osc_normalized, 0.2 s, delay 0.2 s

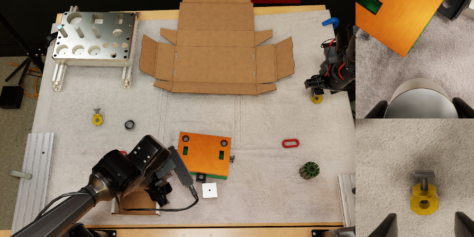R 403 -323 60, 8 1 -100, 12 -99 0, 46. L 158 125 83, 12 -21 -97, -88 -48 0, 50. Camera 11 33 853, 37 6 -93, 0 -100 -7

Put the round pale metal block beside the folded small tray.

[0.000, 0.000, 0.000, 0.000, 0.000, 0.000, 0.08, -0.129, -0.064, -0.017, -0.001, 0.001, -0.148, 0.14]
